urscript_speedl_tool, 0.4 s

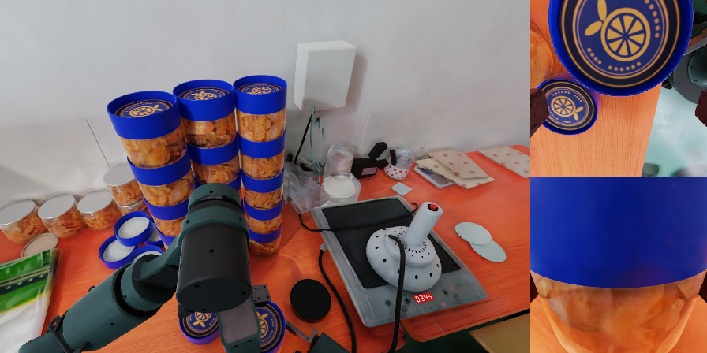R 7 548 168, -76 7 65, 65 1 76, 85. L -48 459 172, 1 100 0, 31 0 -95, 86. Base. Camera 596, 0 64 77, 100 0 0

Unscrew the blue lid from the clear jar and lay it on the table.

speedl(in_tool([0.000, 0.000, 0.000, 0.00, 0.00, 0.00]), a=5) # right
rq_move(47) # right
speedl(in_tool([-0.002, -0.005, 0.010, 0.01, 0.00, 0.16]), a=5) # left
rq_move(0) # left
set_base([0.000, 0.000, 0.000])
